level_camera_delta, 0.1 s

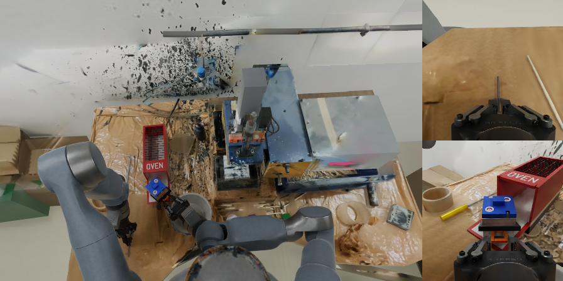R -179 1131 335, -62 52 59, 70 1 72, 28. L -317 1176 164, 2 90 -44, -100 0 -4, 7. Camera 1187, 0 88 47, 100 -1 0

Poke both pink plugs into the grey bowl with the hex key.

R500500500500500500472 L500500500500500500493
